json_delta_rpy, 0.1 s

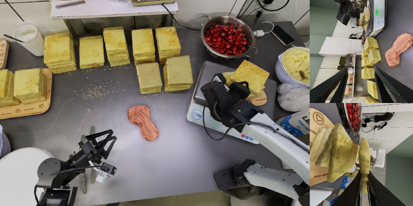R 310 -408 243, 44 -86 -25, 19 -18 96, 13. L 282 107 222, 41 -91 -9, -14 4 -99, 60. Camera 142 4 798, 34 -13 -93, -31 -95 1

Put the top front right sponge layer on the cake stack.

{"right": {"position": {"x": 0.5, "y": 0.2, "z": 1.5}, "rotation": {"roll": -0.1, "pitch": -0.2, "yaw": 0.0}, "grip": 0.10}}
